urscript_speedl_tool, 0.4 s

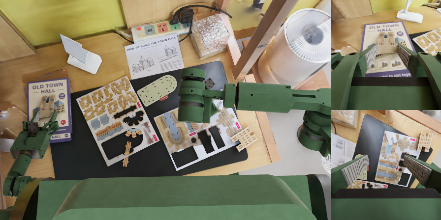R 116 999 305, 16 98 14, 60 2 -80, 83. L -434 1117 280, -2 65 76, 100 1 2, 51. Camera 1160, 0 97 26, 100 0 0

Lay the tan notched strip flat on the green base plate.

speedl(in_tool([0.000, 0.000, 0.000, 0.00, 0.00, 0.00]), a=5) # right
rq_move(1) # right
speedl(in_tool([0.001, 0.000, 0.001, 0.01, 0.00, 0.01]), a=5) # left
rq_move(45) # left
